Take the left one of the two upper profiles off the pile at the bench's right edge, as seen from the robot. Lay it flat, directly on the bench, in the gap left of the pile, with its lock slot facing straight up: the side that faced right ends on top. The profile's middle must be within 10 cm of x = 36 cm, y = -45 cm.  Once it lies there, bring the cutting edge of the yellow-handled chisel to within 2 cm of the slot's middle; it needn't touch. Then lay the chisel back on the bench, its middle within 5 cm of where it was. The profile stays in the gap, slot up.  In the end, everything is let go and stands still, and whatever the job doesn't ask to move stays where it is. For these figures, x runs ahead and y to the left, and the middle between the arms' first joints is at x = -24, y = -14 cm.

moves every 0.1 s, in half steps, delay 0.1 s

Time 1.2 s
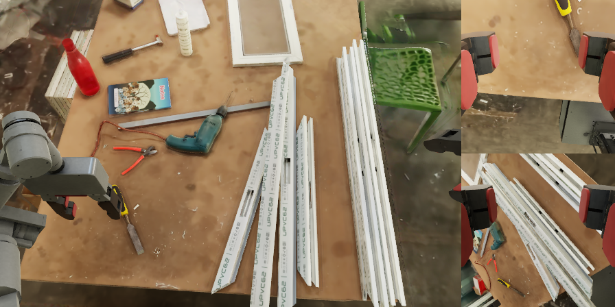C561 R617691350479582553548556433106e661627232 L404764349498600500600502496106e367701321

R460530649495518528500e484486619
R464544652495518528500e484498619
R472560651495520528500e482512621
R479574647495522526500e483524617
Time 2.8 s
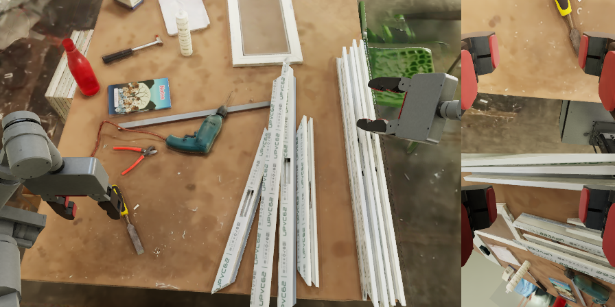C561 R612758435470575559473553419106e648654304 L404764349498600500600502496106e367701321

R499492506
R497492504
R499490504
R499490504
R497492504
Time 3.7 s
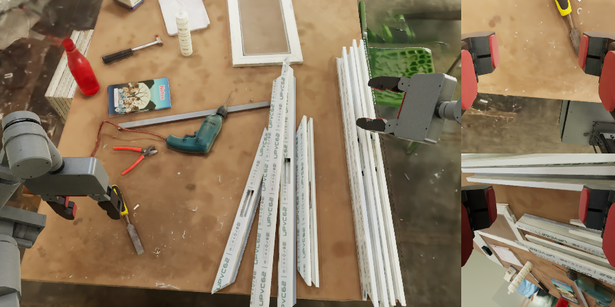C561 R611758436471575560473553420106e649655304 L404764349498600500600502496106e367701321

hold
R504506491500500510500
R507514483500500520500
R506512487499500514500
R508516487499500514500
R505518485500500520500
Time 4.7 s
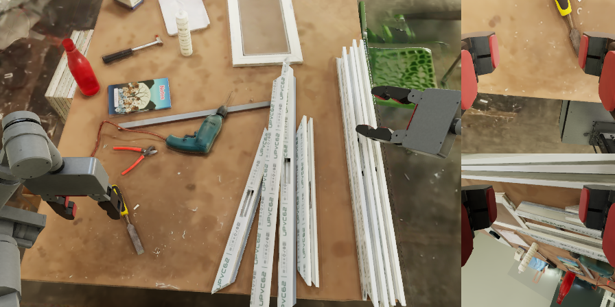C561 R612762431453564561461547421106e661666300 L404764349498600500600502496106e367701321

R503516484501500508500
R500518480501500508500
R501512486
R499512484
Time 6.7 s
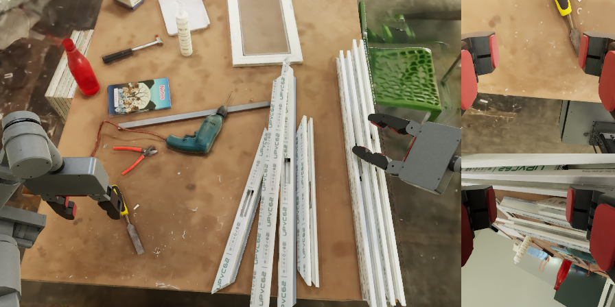C561 R608770411449560562456544422098e674668285 L404764349498600500600502496106e367701321

R493504482e508502487
R487506473
R493502484
R492500490499500492500
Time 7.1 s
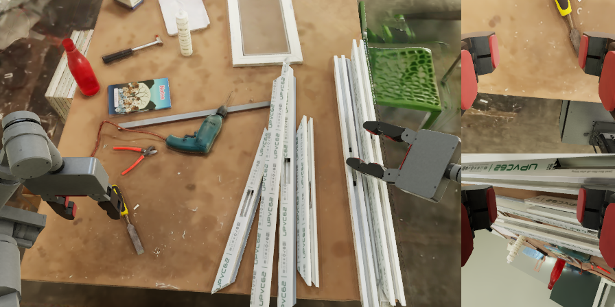C561 R604772406448561560457543420106e675667283 L404764349498600500600502496106e367701321

R482498485496498487500
R487494492500498490500
R485498495497498485500
R479502492494496477500e439430534
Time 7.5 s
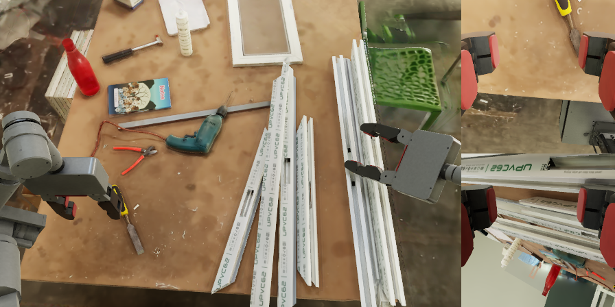C561 R602772403453566559461544419106e671660285 L404764349498600500600502496106e367701321

R481500494498494479500e447444525
R482502501496494479500
R474508499491496474500
R476504500494494475500
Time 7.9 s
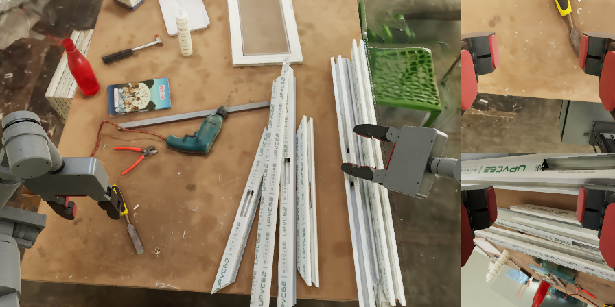C561 R598773403463575555470546416106e656647292 L404764349498600500600502496106e367701321

R477506502494496477500
R477510504493498474500
R477512502494496475500
R475512502496496475500
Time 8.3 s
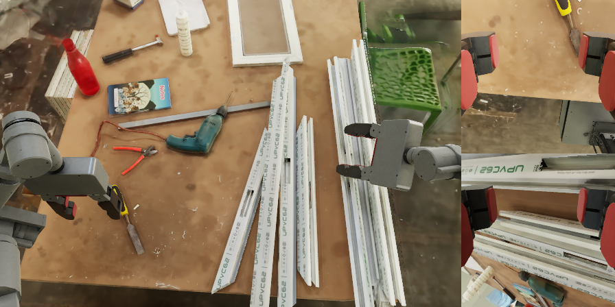C561 R593775403476583550480546414106e631636299 L404764349498600500600502496106e367701321

R473514501496496475500
R478512500496496477500e405498509
R478512500498498477500
R475512502500498478500
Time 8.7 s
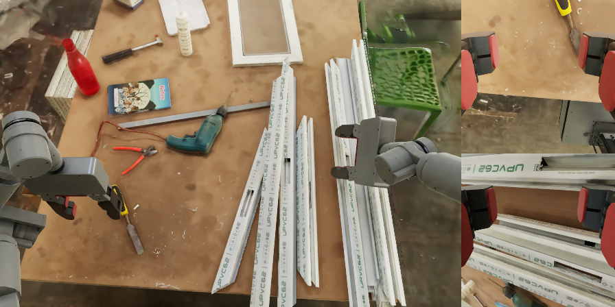C561 R588778403490588547488546412106e608634301 L404764349498600500600502496106e367701321

R478510500499498482500
R476506500499500486500
R474506499499498486500
R482504501500498490500e467512500
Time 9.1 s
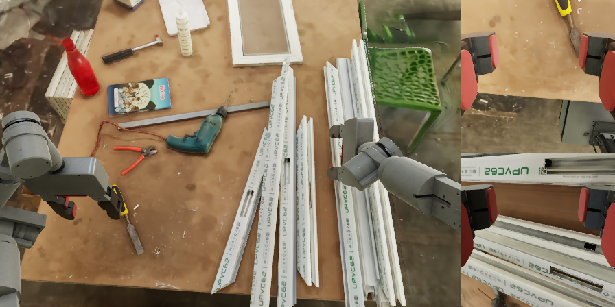C561 R584780403502588547495547412106e591636300 L404764349498600500600502496106e367701321

R486492499499500494500
R486480501
R503454496
R522432490
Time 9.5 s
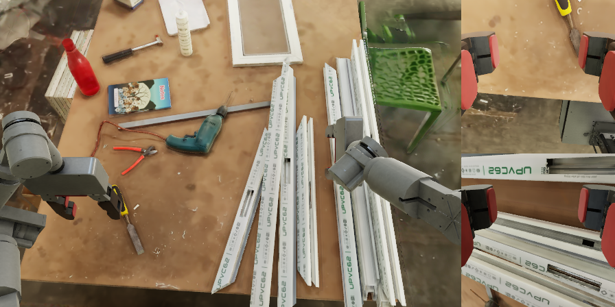C561 R581777403505589546498546411106e588636299 L404764349498600500600502496106e367701321

R546426482504500501500
R566428475
R572432473506500501500
R574436471
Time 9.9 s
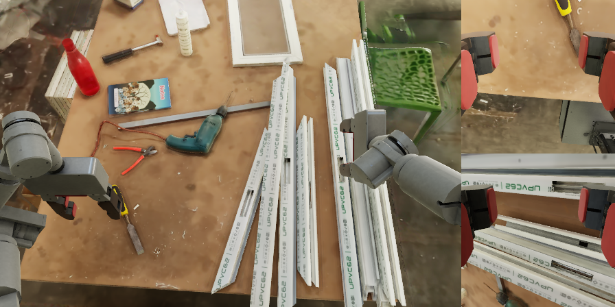C561 R592762398505588548498548412106e597625290 L404764349498600500600502496106e367701321

R576438471504500503500e577458447
R579442470506500503500e581464444
R579442470506500501500
R579442470504500501500
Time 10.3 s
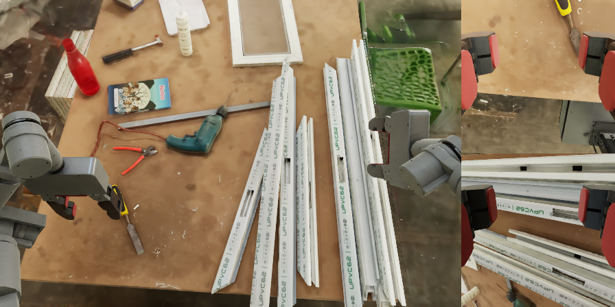C561 R609750392504586551497551414106e613617278 L404764349498600500600502496106e367701321

R579442470504500503500
R579442468506500503500
R562454475
R544466484
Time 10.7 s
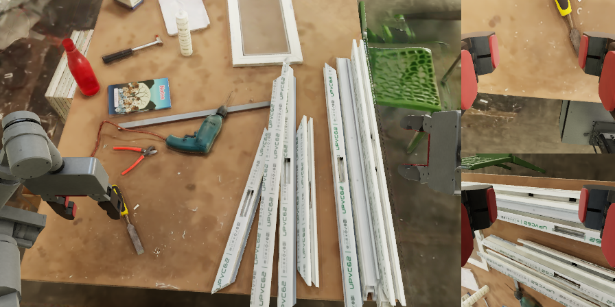C561 R625737385503584554496554416106e628613265 L404764349498600500600502496106e367701321

R522484490
R505498497
hold
hold
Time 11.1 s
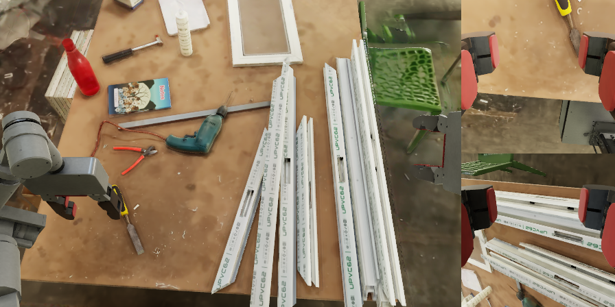C561 R630734383503584554496554416106e632613261 L404764349498600500600502496106e368701321

hold
L507504507500496498500e504500503
L522516526499486496500e511504506
L537532552495474493500e520504512
L542546573495464493500e528506515
L531558585499460496500e532510514
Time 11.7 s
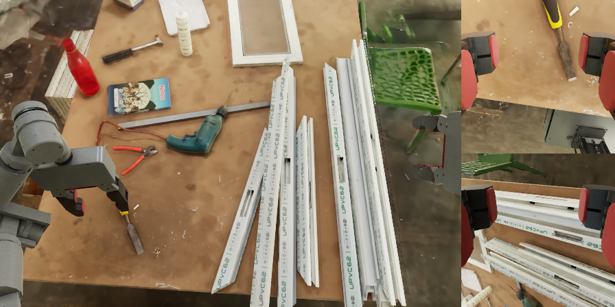C561 R630735383503584554496554416106e632613261 L409770357502600497600498510106e370702323

L516566588500460498500e532512514
L501566582502466502500e530510512
L490554563501474506500e526506511
L489534539501484504500e515504507
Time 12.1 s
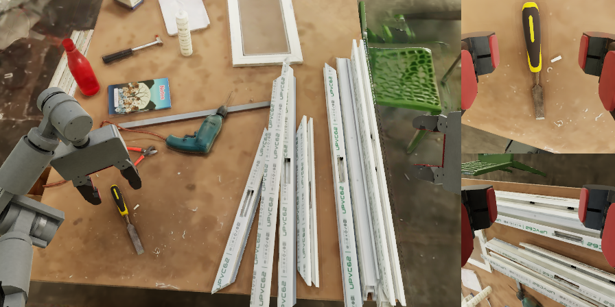C561 R630735383503584554496554416106e632613261 L412782375503600499593498536106e377703326

L493512515502494502500e504502501
hold
hold
hold
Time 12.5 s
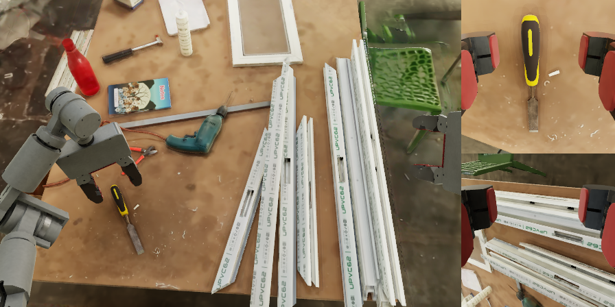C561 R630735383503584554496554416106e632613261 L411786378501600499591499540106e378704326

hold
L504506489
L506510479
L505512474498500500500
L505512474
L507510475498498500500
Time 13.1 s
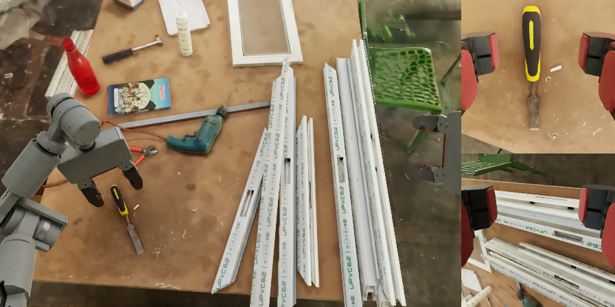C561 R630735383503584554496554416106e632613261 L412787374501600499591499540106e377707325

L503506484
L503508484498500500469
L506510477498500500469
L507512473
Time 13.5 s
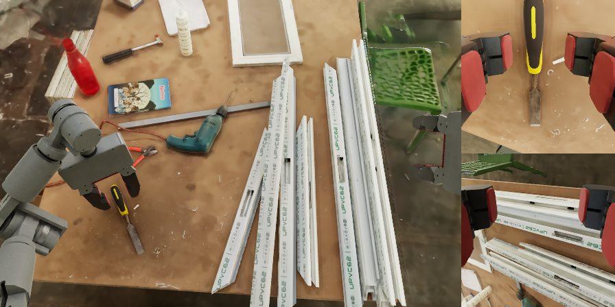C561 R630735383503584554496554416106e632613261 L413789370502600498591500541071e377709324

L507510475498500502509e503520494
L507510475
L505508485
L501516496500500500488
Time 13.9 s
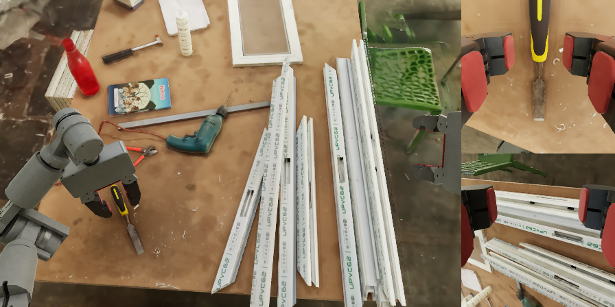C561 R630735383503584554496554416106e632613261 L414791365501600496591501541071e376713323

L500524500500498500490
L500524498500500500509
L500522500500500500492
L500522500
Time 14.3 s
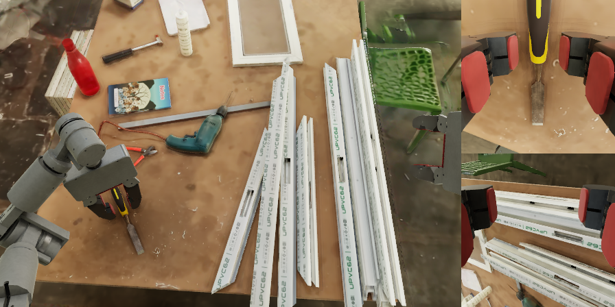C561 R630735383503584554496554416106e632613261 L414795364501600496591501542054e376715321

L500514500500500500507
L498508500
L500504500500500500460
L500502500500500500460
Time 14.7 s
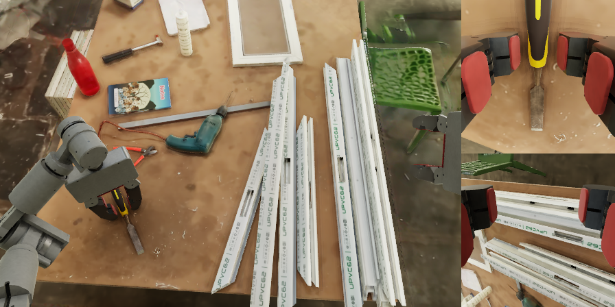C561 R630735383503584554496554416106e632613261 L414798365501600496591501542044e376717321

L500500500500500500478
hold
hold
hold
